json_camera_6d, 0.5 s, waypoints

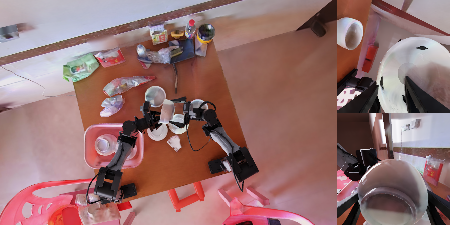R 10 -5 1215, -99 -10 -4, 10 -98 15, 95. L -19 19 1251, 95 -31 3, -11 -44 -89, 36. Camera 1461, -1 -7 -100
{"right": {"position": [0.010, -0.005, 1.215], "rotation": [0.056, -0.145, -0.988, 0.097, -0.984, 0.150], "gripper": 0.095}, "left": {"position": [-0.019, 0.019, 1.251], "rotation": [-0.294, -0.840, 0.456, -0.114, -0.443, -0.889], "gripper": 0.036}}

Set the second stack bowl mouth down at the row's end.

{"right": {"position": [0.090, 0.002, 1.212], "rotation": [-0.221, -0.231, -0.948, 0.179, -0.965, 0.194], "gripper": 0.054}, "left": {"position": [-0.059, -0.012, 1.250], "rotation": [-0.342, -0.907, 0.247, 0.098, -0.296, -0.950], "gripper": 0.040}}
